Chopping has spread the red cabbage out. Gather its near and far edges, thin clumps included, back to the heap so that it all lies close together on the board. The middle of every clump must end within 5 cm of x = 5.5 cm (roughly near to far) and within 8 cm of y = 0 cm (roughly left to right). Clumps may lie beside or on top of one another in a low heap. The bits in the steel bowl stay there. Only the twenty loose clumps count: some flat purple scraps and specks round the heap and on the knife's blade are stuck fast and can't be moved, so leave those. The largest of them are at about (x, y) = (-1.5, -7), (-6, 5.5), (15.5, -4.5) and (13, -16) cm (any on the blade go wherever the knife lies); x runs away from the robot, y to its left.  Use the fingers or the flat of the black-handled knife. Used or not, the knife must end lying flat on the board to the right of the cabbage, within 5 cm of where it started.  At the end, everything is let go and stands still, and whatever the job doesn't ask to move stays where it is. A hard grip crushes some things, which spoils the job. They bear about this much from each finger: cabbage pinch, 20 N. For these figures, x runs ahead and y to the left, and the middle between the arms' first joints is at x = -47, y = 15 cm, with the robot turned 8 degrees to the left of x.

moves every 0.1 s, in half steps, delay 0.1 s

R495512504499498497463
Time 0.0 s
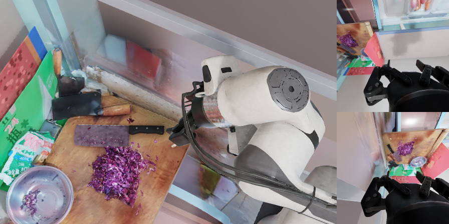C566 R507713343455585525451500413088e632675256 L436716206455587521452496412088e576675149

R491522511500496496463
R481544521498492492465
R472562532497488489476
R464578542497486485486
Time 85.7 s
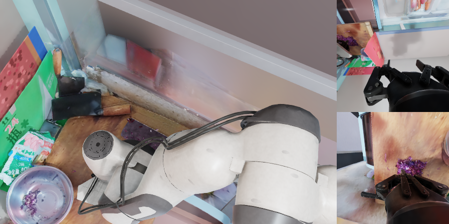C566 R469801325503600500406503534000e544654293 L436716206455587521452496412088e576675149

R544498459500498507500
R528516472500498507500
R514526480
R501528487
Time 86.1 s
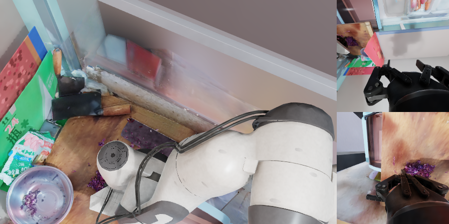C566 R475803320502600500406502533000e548653292 L436716206455587521452496412088e576675149

R493526492
R490522497
R489518499
R487514499
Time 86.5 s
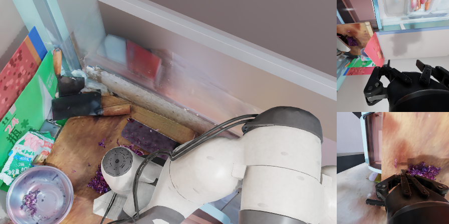C566 R476808319502600500406502534000e544654291 L436716206455587521452496412088e576675149

R486508501
R486502501
R483498502
R483496502
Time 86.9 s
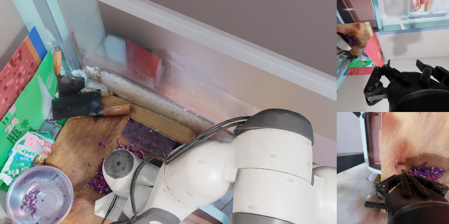C566 R477811319502600500406502534000e542656291 L436716206455587521452496412088e576675149

R483496502
R483496502
R483498502
R484498500
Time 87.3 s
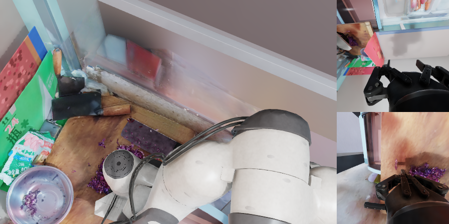C566 R477812319502600500406502534000e541656291 L436716206455587521452496412088e576675149

R484498500
R484496500
R483492502
R485490503
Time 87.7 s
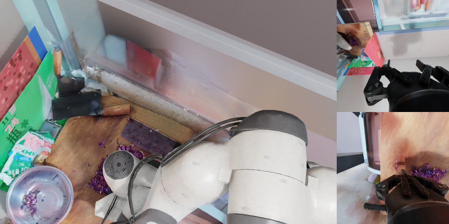C566 R476813318502600500406502534000e540656291 L436716206455587521452496412088e576675149

R485490503
R487492502
R491494499
R497496498
